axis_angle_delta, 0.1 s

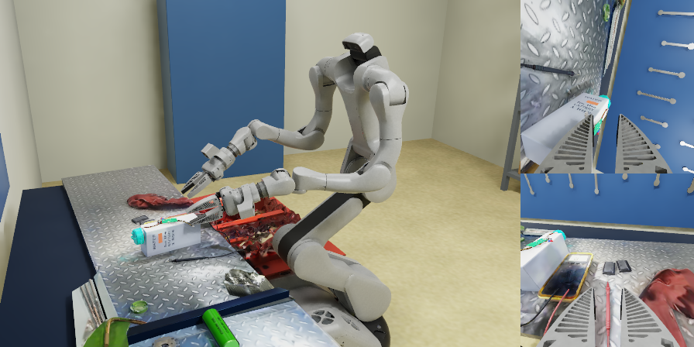R 488 -185 96, 83 19 -53, 22 -98 -1, 45. L 552 126 137, 95 -13 -27, 29 19 94, 41. Base. Camera 942 1678 869, -36 -87 -34, -92 38 0

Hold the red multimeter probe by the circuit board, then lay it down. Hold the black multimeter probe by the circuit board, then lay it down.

right position: 0.1 0.1 -0.7; gripper: 4.5
left position: 0.0 1.9 -0.4; rotation: 0.96 0.03 -0.27 22.1; gripper: 4.3
base: 0.0 0.0 0.0
